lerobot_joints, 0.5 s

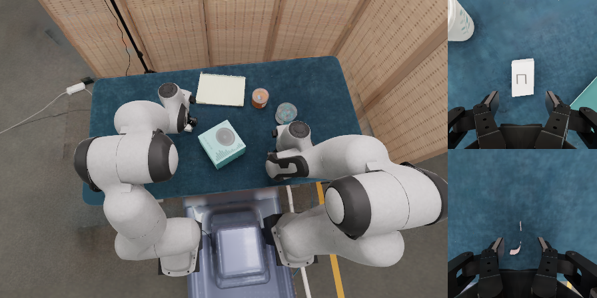R joints 22 -8 -20 -172 -10 164 -36, 314 -223 78, 1 0 -100, 4 -100 0, 43. L joints 3 16 -8 -137 1 158 -27, 520 202 80, 8 -4 -100, -38 -93 1, 60. Camera -2 40 1146, 33 -1 -94, -6 -100 -1
{"right_j1.pos": 22.1, "right_j2.pos": -8.2, "right_j3.pos": -20.4, "right_j4.pos": -171.6, "right_j5.pos": -10.3, "right_j6.pos": 164.0, "right_j7.pos": -35.5, "right_grip.pos": 51, "left_j1.pos": 3.1, "left_j2.pos": 16.5, "left_j3.pos": -8.0, "left_j4.pos": -137.0, "left_j5.pos": 0.7, "left_j6.pos": 158.0, "left_j7.pos": -27.5, "left_grip.pos": 71}

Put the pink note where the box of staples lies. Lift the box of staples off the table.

{"right_j1.pos": 23.1, "right_j2.pos": -6.7, "right_j3.pos": -21.2, "right_j4.pos": -171.2, "right_j5.pos": -8.8, "right_j6.pos": 164.9, "right_j7.pos": -37.1, "right_grip.pos": 51, "left_j1.pos": 1.9, "left_j2.pos": 17.2, "left_j3.pos": -7.0, "left_j4.pos": -136.6, "left_j5.pos": 1.5, "left_j6.pos": 158.2, "left_j7.pos": -28.8, "left_grip.pos": 71}
